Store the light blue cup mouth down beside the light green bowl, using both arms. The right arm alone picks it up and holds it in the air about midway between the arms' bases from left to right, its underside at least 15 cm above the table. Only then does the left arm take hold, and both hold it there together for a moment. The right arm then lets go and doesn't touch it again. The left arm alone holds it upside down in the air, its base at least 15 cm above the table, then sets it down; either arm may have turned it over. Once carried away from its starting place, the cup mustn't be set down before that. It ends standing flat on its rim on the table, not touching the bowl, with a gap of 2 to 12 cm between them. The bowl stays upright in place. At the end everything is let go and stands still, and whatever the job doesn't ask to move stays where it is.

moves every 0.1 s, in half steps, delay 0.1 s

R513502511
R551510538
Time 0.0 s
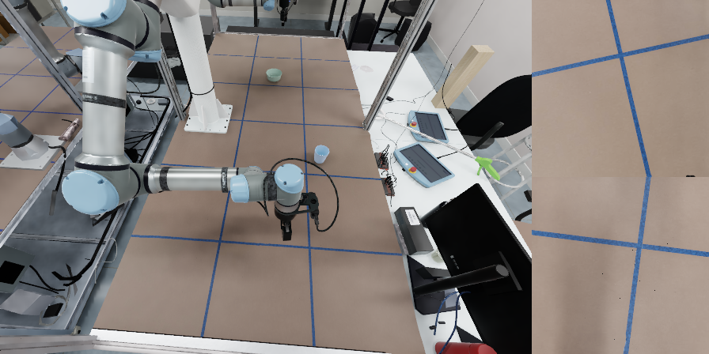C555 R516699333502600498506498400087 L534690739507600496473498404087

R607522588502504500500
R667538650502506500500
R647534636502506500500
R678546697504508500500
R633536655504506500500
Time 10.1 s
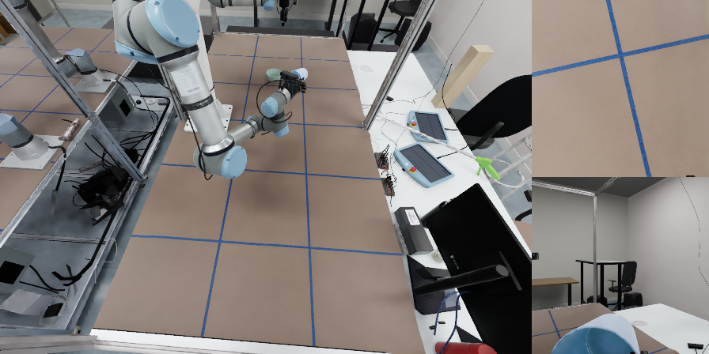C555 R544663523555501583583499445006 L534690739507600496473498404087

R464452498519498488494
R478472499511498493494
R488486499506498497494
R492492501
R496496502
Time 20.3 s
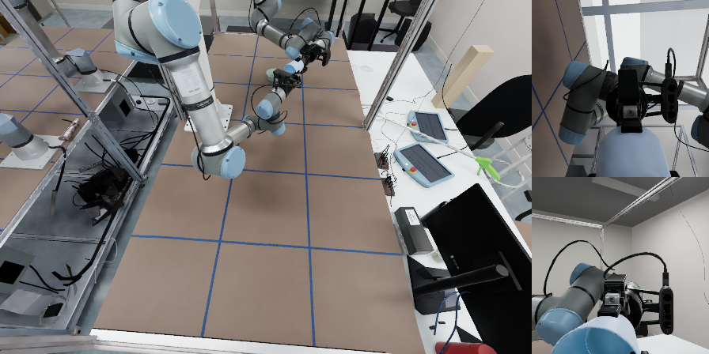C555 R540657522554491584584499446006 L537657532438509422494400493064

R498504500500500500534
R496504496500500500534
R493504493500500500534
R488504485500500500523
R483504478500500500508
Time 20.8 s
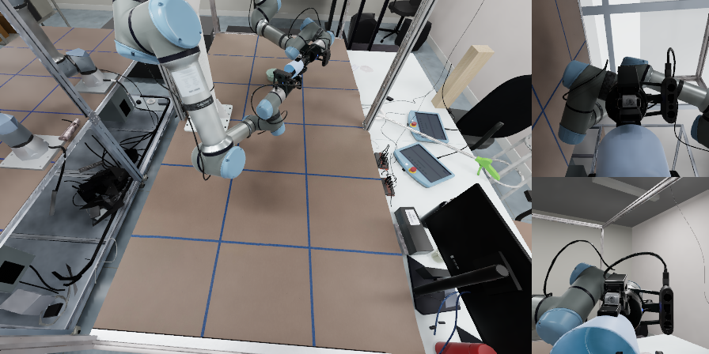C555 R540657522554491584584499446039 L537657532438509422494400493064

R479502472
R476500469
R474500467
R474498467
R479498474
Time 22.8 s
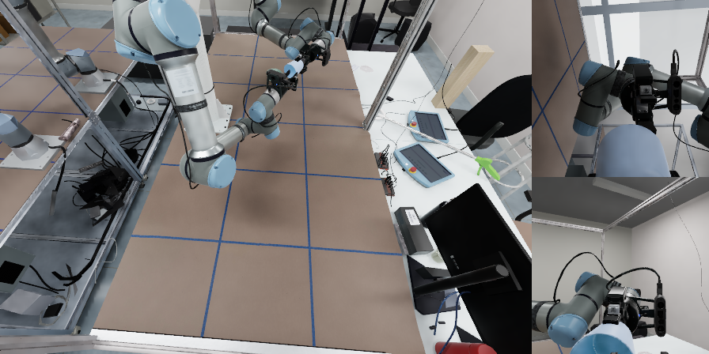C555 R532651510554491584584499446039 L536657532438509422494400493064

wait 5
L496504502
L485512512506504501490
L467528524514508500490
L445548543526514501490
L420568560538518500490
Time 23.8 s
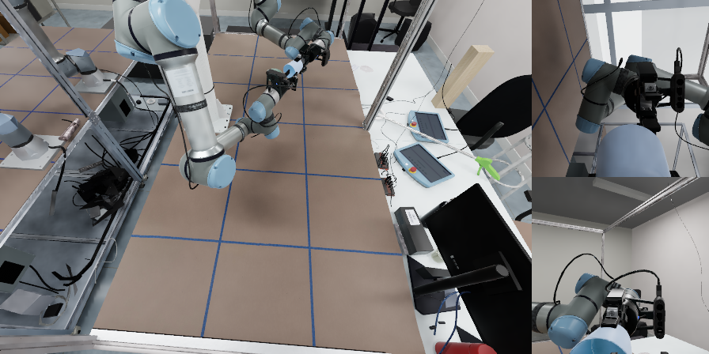C555 R532650510554491584584499446039 L535658534436512424494401490064

L403588580550520498490
L389604600560522495490
L383616618569522490490
L381624637577518485490
L387628652582514480490
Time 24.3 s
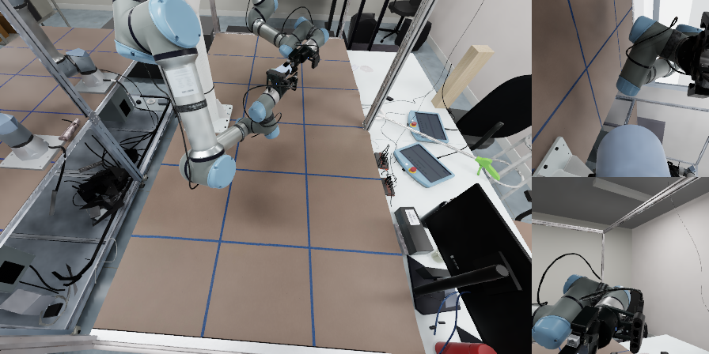C555 R532650510554491584584499446039 L519673548429534438489408462064

L399628665588510474490
L412622676589502467490
L429614682590496461490
L451600681585488454490
L470584677582480448490
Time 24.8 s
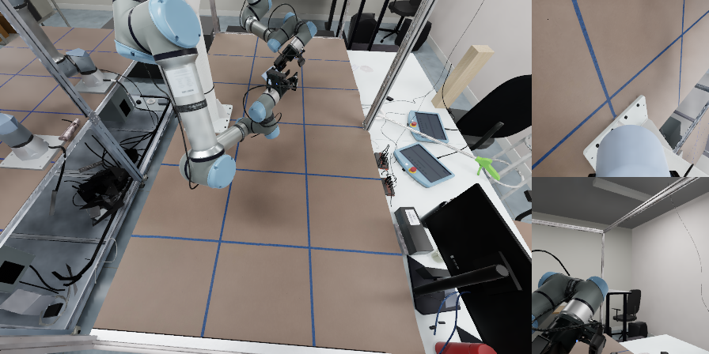C555 R532650510554491584584499446039 L505691573436567464475437426064

L490566670576474443490
L507546660567470440490
L520526649559466439490
L530506635551464438490
L536490619541462439490
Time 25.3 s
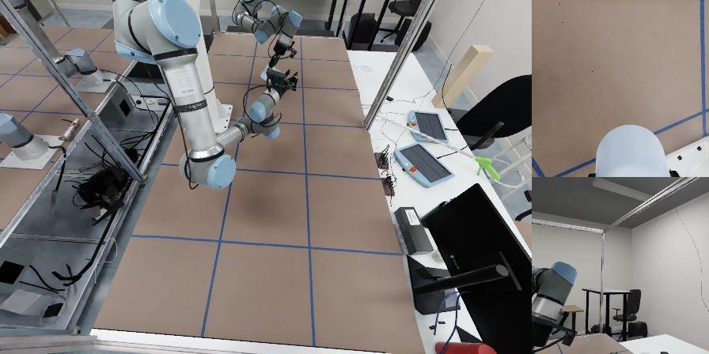C555 R532651510554491584584499446039 L505700598464592487475477406064

L538478604533464442490
L539470588526466447490
L534466570519470453490
L529468555514476462490
L521474538509482473490
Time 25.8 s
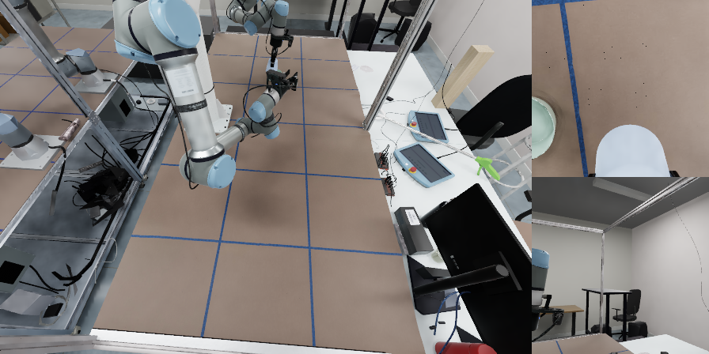C555 R532651510554491584584499446039 L511696612492600498488497401064

L513482523504488481490
L506488513503494490490
L501494506501496494490
L498498502
hold
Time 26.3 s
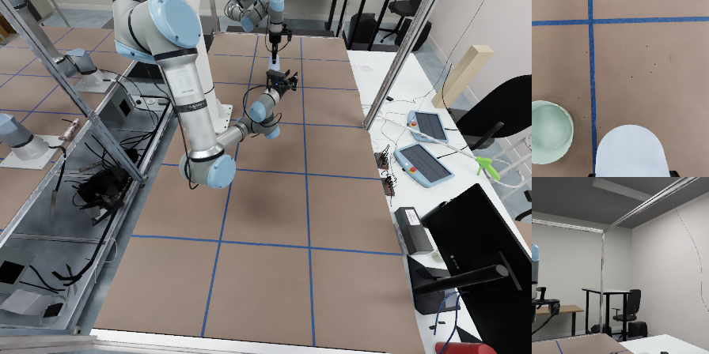C555 R532651510554491584584499446039 L513694615500600500493500400064

hold
hold
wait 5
L504516500
L509560495
L513620492
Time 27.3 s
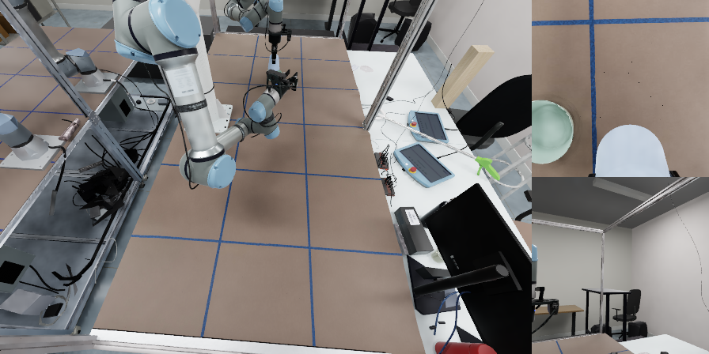C555 R532651510554491584584499446039 L513695615501600500493500400064

L511680493
L504718500
L495724507
L489690511
L489634511
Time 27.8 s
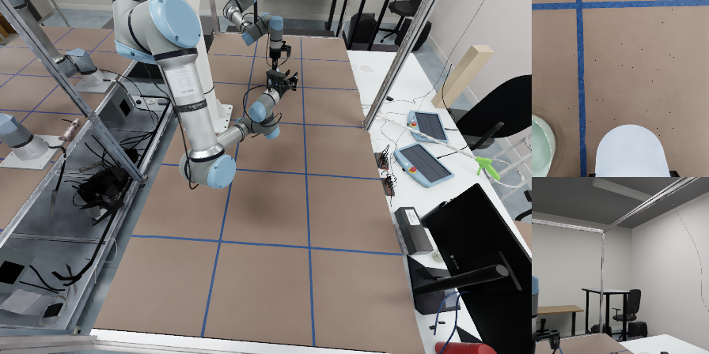C555 R532651510554491584584499446039 L514723614501600500493500400064

L491582509
L495544507
L498522504
L500510502
hold
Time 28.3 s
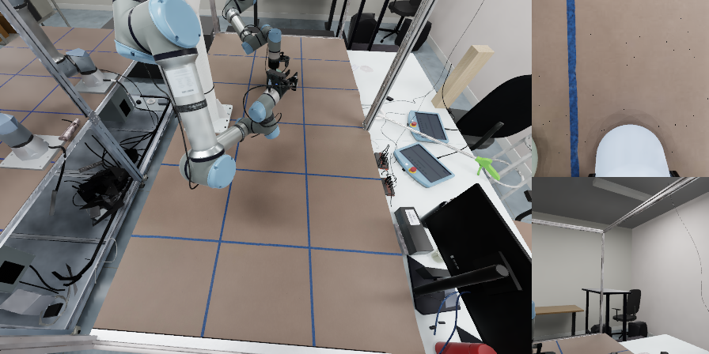C555 R532651510554491584584499446039 L513733615501600500493500400064

L502494500
L502492500
L502492498
L502492498
L502492498
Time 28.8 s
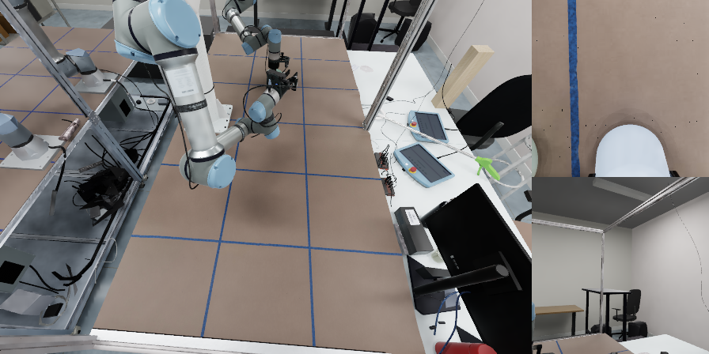C555 R532651510554491584584499446039 L513733615501600501494501400064

L500496498
hold
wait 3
L500506500500502502490
L500510500
L500514500
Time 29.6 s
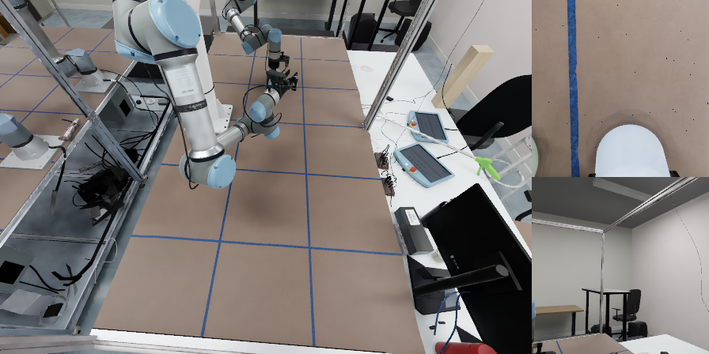C555 R532651510554491584584499446039 L513733615500600500493500400064

L500514500
L500514500
L498514500
L498512500500500500524
L498510500500500500524
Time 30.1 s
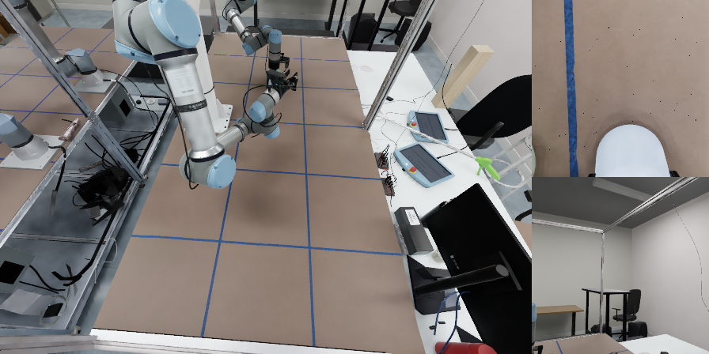C555 R532651510554491584584499446039 L513735615500600500493500400064

L500506500500500500524
L500504502500500500524
L500496502500500500520
L500490502
L500480502
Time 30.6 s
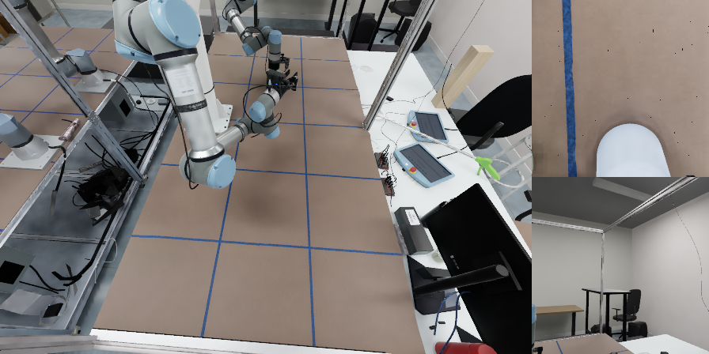C555 R532651510554491584584499446039 L513735615500600500493500400087

L500468502
L500460502
L500456502
L500454502
L500454502
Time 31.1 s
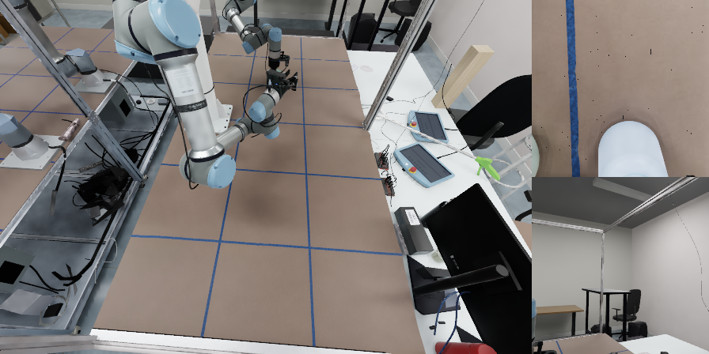C555 R532651510554491584584499446039 L513730615500600500493500400087

L500452502
L500452502
L500454502
L500454502
L500466502
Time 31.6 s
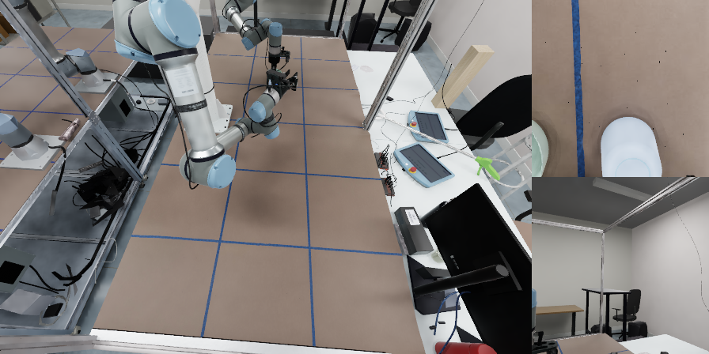C555 R532651510554491584584499446039 L513723615500600500493500400087

L500476502
L500486502
L500492502
L500496502
hold
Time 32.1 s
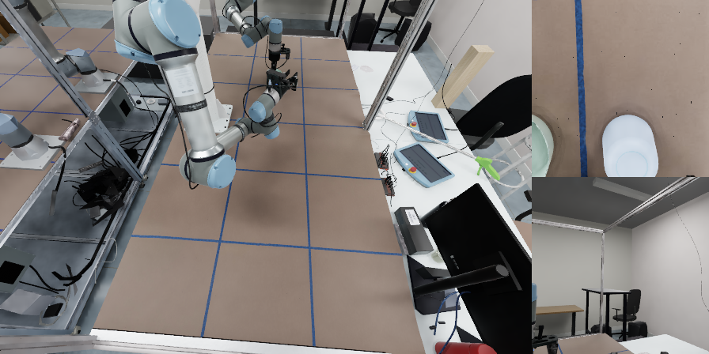C555 R532651510554491584584499446039 L513720615500600500493500400087

hold
hold
hold
hold
hold
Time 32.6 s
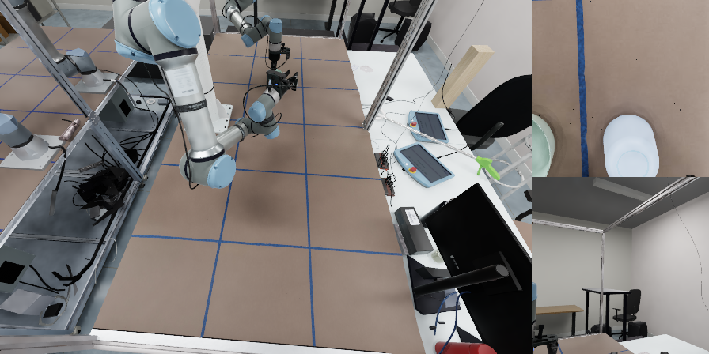C555 R532651510554491584584499446039 L513720615500600500493500400087

hold
hold
hold
hold
hold
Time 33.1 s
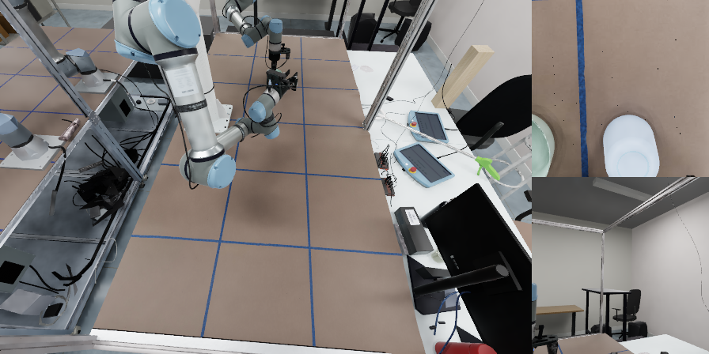C555 R532651510554491584584499446039 L513721615500600500493500400087

hold
hold
hold
hold
hold
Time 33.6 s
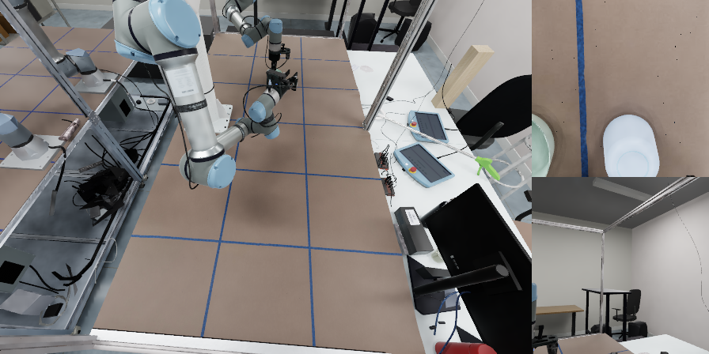C555 R532651510554491584584499446039 L513721615500600500493500400087

done
